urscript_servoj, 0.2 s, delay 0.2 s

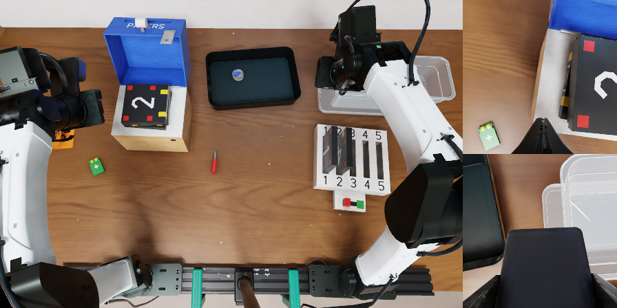R joints 8 111 96 -48 7 11, 475 -212 164, 47 -7 -88, -11 -99 2, 57. L joints 17 85 76 -53 12 6, 358 332 217, 52 -3 -85, 12 -99 11, 0. Camera 62 33 786, 32 0 -95, 1 -100 0
servoj([0.1442, 1.9296, 1.6677, -0.8368, 0.1234, 0.1976]) # right
rq_move(94) # right
servoj([0.2902, 1.4831, 1.3304, -0.9217, 0.2085, 0.1096]) # left
rq_move(255) # left

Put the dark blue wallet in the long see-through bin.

servoj([0.0055, 2.0292, 1.8666, -0.9133, 0.0452, 0.0934]) # right
rq_move(107) # right
servoj([0.2662, 1.5456, 1.4110, -0.9664, 0.2544, 0.1452]) # left
